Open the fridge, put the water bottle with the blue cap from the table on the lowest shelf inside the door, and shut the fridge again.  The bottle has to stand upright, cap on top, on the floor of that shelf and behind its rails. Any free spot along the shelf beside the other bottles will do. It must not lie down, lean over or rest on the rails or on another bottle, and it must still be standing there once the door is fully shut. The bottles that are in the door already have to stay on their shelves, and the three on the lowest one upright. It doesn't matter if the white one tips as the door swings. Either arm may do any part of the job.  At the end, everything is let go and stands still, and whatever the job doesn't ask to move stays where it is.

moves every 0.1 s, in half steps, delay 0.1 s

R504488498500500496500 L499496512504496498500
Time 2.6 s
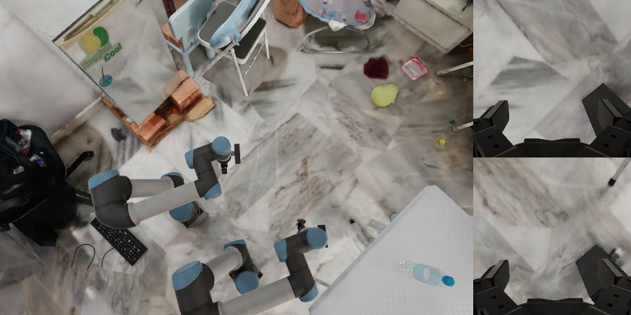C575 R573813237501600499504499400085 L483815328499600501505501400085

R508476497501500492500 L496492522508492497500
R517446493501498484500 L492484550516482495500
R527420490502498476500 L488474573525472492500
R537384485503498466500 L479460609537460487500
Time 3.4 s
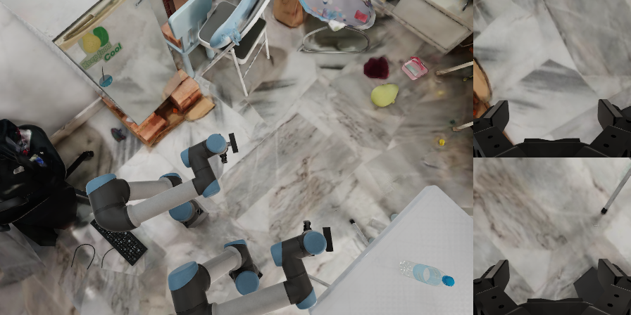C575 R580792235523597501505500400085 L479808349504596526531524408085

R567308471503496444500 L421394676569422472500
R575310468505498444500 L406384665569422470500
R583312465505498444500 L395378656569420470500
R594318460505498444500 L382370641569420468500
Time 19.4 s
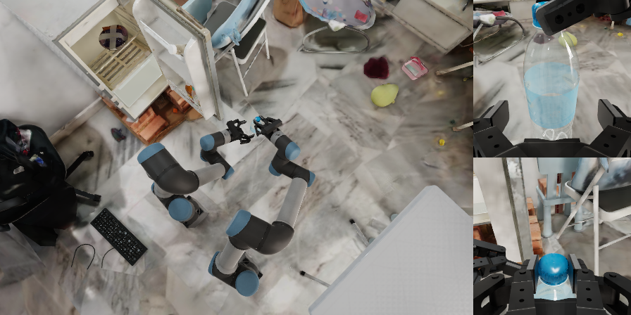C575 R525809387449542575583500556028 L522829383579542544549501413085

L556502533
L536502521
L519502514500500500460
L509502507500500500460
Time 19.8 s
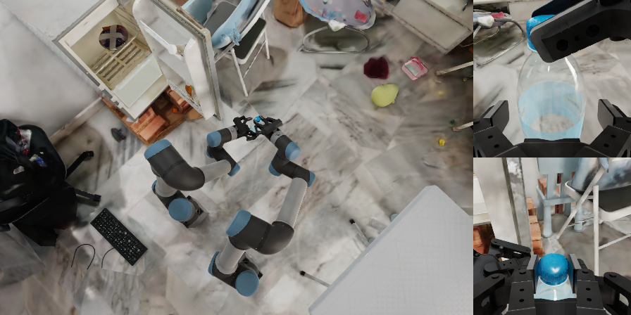C575 R525809387449542575583500556028 L528829387579542544549501413085

L504502504500500500460
hold
L500502502500500500460
L498502500500500500460
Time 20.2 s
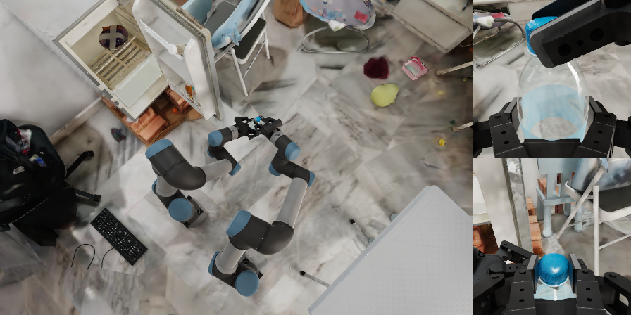C575 R526809387449542575583500556028 L529829388579542544548501413058

L498502500500500500460
L498502500500498500460
hold
hold
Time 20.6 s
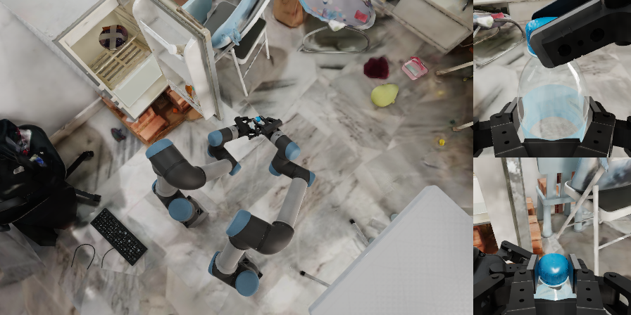C575 R526810387449542575583500556028 L529829388579542544549501413057

hold
L496502500
L496502500
L496502500
L496502500
L496502500
L496502500
L496502500
L496502500
L496502500
R498500500500500500525 L496502500
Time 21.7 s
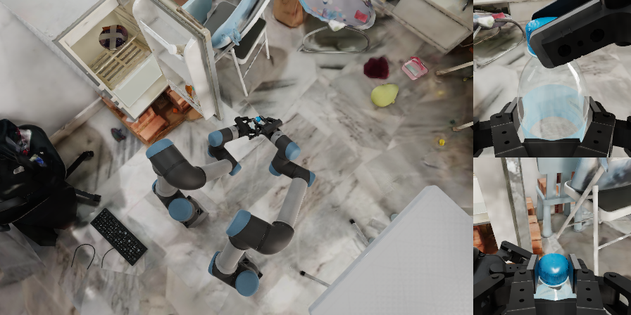C575 R526810387449542575583500556028 L529829388579542545549501413057

R498500500500500500525 L496502500
R498500500500500500525 L496502500
R498500500500500500525 L496502500
R498500500500500500520 L496502500
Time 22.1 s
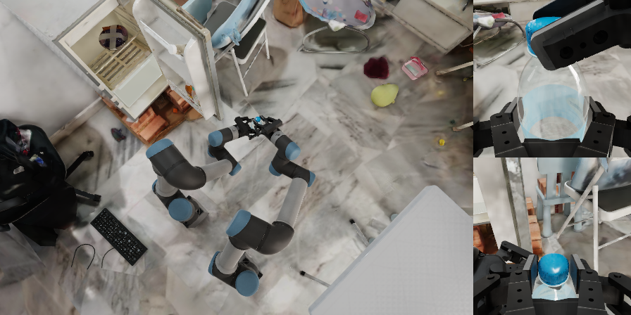C575 R526810387449542575583500556051 L529830388579542545549501413057

L496500500
L496500498
hold
hold
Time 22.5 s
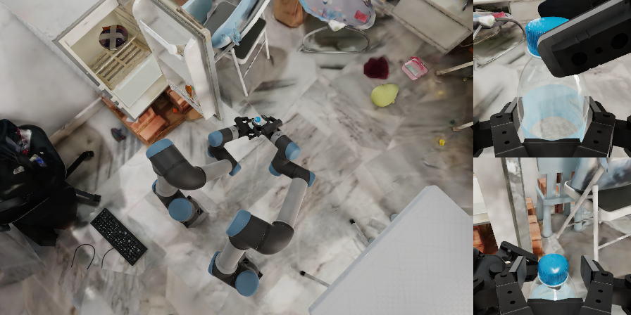C575 R526810387449542575583500556054 L529830388579542545549501413057

hold
L500496500
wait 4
R507492489
R514488479
R530474454
R548464434
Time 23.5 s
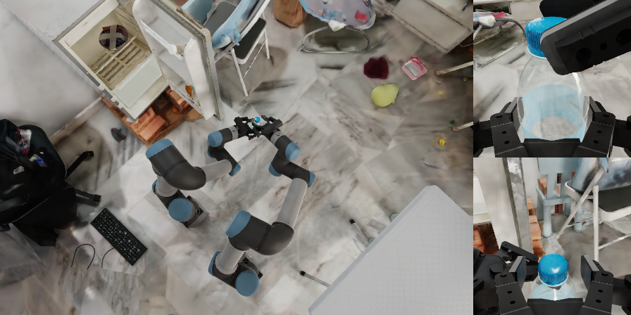C575 R526809385449542575583500556054 L529830387579542545549501413057

R568456399500504500500 L486496501
R585450373500510500500 L470494500
R595456349500518500500 L432486498
R600462334500524500500 L398480496500500498490
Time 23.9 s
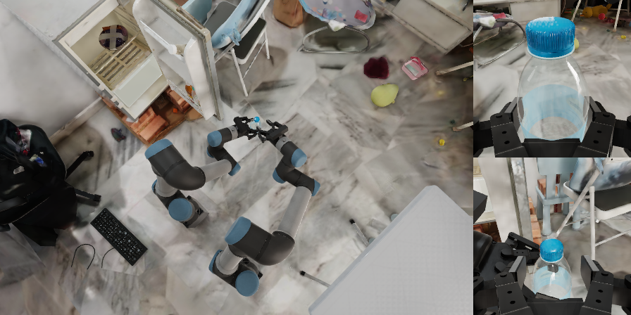C575 R536802370452542577585500553054 L525828388579542545549501413057

R601468326500530500500 L356472494502498496490
R601474322500532500500 L324466494
R594478333500532500500 L302462492502496496490
R585482346500530500500 L288458491502496494490
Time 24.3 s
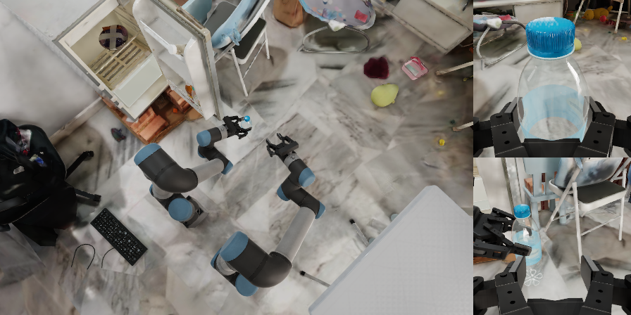C575 R546799352461542582590500543054 L509825388579540546550501413057

R568486377500524500500 L282458494502496494490
R554490404500520500500 L278458496502494494490
R537494437500512500500 L277460504502492494490
R523496462500508502500 L276462510502492494490
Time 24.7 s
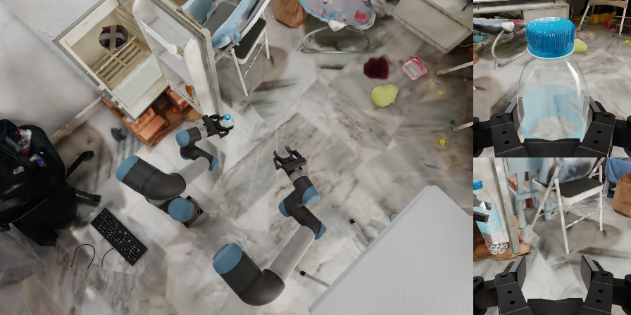C575 R554797338469542585594499534054 L483819388579537548552501414057

R514498479 L275466522502488494490
R509500489 L277470532502486494490
R506502495 L279474548502484494490
R506502497 L282476560502482494490
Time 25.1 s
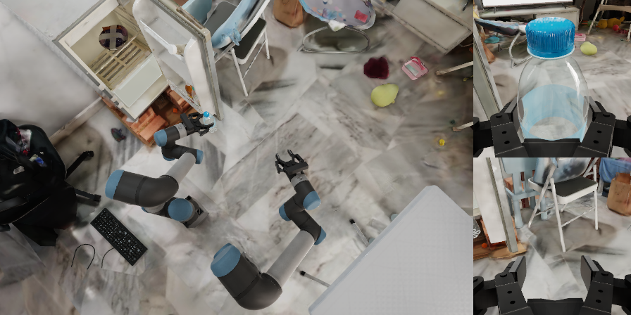C575 R555797336470542586594500533054 L456815391578535553556500417057

R504502498 L285482577503480492490
L288486587501476492490
L293492601501474492490
L298498610501472492490
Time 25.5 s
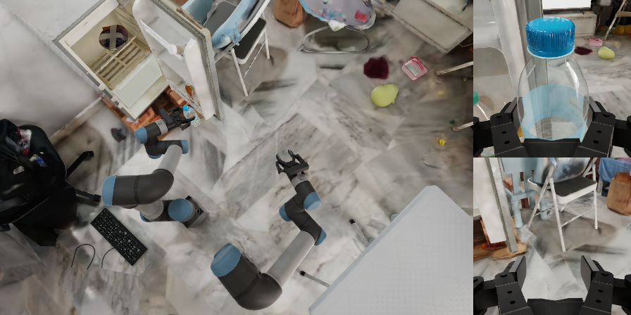C575 R556797335470542586595500533054 L430812401574532560563500422057

L302502620501470492490
L305506626501470492490
L309508631501468492490
L310510633499468492490
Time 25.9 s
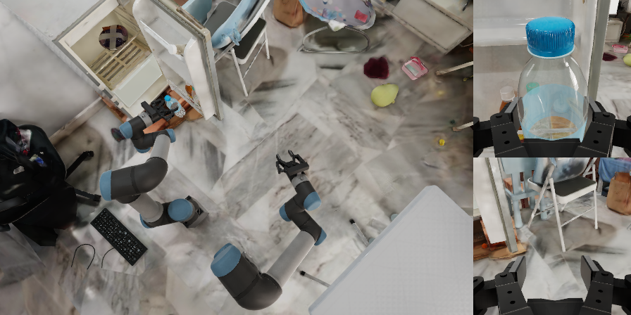C575 R556797335470542586595500533054 L407811415567529569572498431057

L325510624499470492490
L338510615499472492490
L368510594498478494490
L396510574498482494490
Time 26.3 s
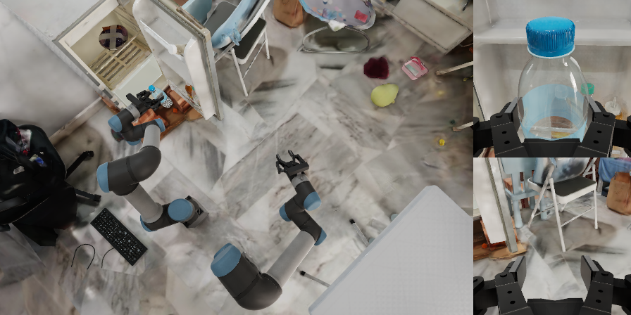C575 R556797335470542586595500533054 L384811431558526577581496441057

L430510548498488496490
L457510531498492498490
L477510516
L489510509
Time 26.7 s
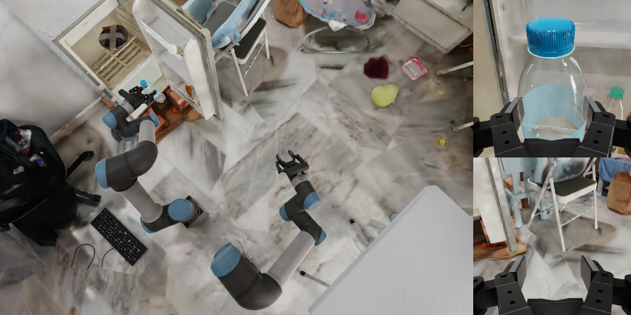C575 R556797335470542586595500533054 L378811435555526579583495444057

L494510505
L498510504
L498510502
L500508502
